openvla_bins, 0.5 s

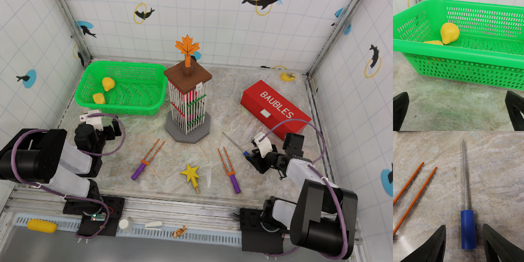R 213 94 874, -49 -8 87, 76 -52 39, 35. L -369 -45 892, -9 -67 74, 99 -10 3, 96. Camera 829, 2 -52 -85

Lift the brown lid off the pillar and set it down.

103 67 66 158 125 145 118 128 128 128 128 128 128 255
